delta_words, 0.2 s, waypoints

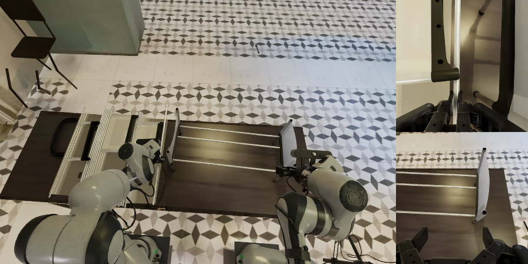R 394 785 261, 5 87 49, 100 -2 -7, 90. L -194 1070 392, 22 95 24, 98 -21 -5, 10. Camera 1175, 2 88 48, 100 -2 0

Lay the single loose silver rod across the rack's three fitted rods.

L right 3 up 3 near 3 tipaway 1 tipright 1 close 10
